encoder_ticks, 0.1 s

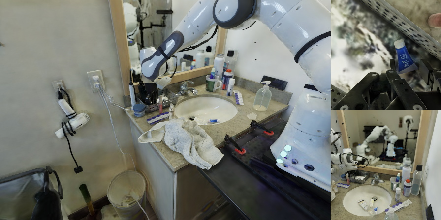R joints 12 53 7 -84 -9 134 -13, 664 214 14, -4 -4 -100, -57 82 0, 40. Camera -99 616 512, 72 -46 -52, -55 -84 -1
2187,2648,2130,1091,1943,3568,1903,40

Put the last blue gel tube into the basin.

2183,2649,2135,1087,1944,3582,1898,40
